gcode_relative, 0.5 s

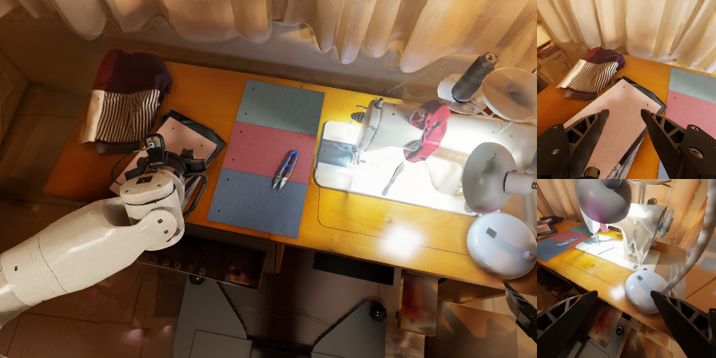R 254 -403 128, 74 30 -60, 37 -93 -1, 82. L 448 280 102, 71 20 -67, 28 -96 0, 50. Camera 117 32 800, 39 5 -92, 11 -99 -1

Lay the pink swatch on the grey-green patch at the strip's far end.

T1 G91 G1 X1.9 Y27.5 Z-10.1 A5.0 B4.4 C-0.9 S82.4
T2 G91 G1 X14.5 Y-1.4 Z-5.1 A-0.6 B0.9 C7.0 S15.2
